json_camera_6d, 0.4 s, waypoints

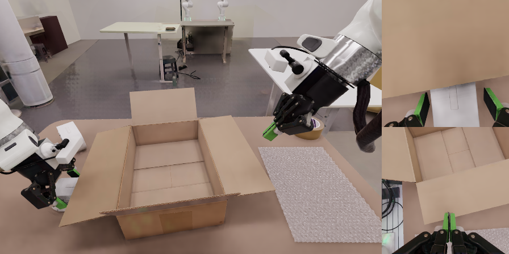R 184 15 457, -49 68 55, 10 -58 81, 0. L -322 178 539, 35 75 56, 5 58 -81, 84. Camera 501, -1 -81 -58
{"right": {"position": [0.184, 0.015, 0.457], "rotation": [-0.868, -0.449, -0.211, 0.103, -0.579, 0.809], "gripper": 0.000}, "left": {"position": [-0.322, 0.178, 0.539], "rotation": [0.935, -0.314, -0.167, 0.049, 0.578, -0.815], "gripper": 0.084}}

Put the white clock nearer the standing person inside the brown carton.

{"right": {"position": [0.184, 0.015, 0.456], "rotation": [-0.868, -0.449, -0.212, 0.102, -0.579, 0.809], "gripper": 0.000}, "left": {"position": [-0.322, 0.180, 0.541], "rotation": [0.935, -0.311, -0.169, 0.045, 0.578, -0.815], "gripper": 0.029}}
